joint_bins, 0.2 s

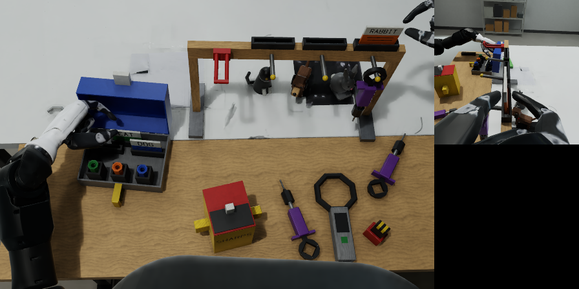R joints -66 -40 19 60 23 0 43, 630 -247 288, -3 96 -29, 100 4 4, 14, tips 8 110 156, 7 146 172, 0 109 113, -18 110 112, -34 114 112. L joints -31 21 18 11 38 4 -48, 532 255 76, 25 -83 -50, 97 21 12, 22, tips 15 95 167, 16 141 173, 13 100 115, 31 105 113, 47 106 109. Camera 103 25 872, 45 3 -89, 7 -100 0

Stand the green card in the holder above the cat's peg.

128 128 128 128 128 128 128 51 128 128 128 128 128 128 128 128 128 128 128 128 128 128 128 128 127 128 130 129 127 130 57 128 128 128 128 128 128 128 128 128 128 128 128 128 128 128
